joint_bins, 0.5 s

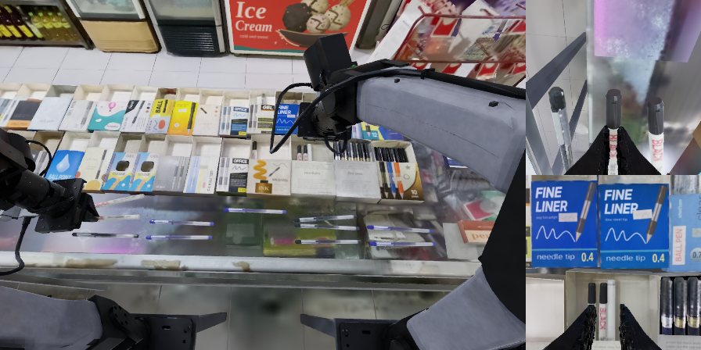R joints 20 105 74 -34 7 21, 408 -104 87, 41 2 -91, -5 -100 -4, 21. L joints 37 100 54 -46 5 -57, 220 379 15, 1 -10 -99, 100 7 0, 8. Camera 57 7 558, 45 1 -89, 2 -100 0

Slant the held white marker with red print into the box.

134 117 118 139 130 185 95 120 110 146 93 129 120 3
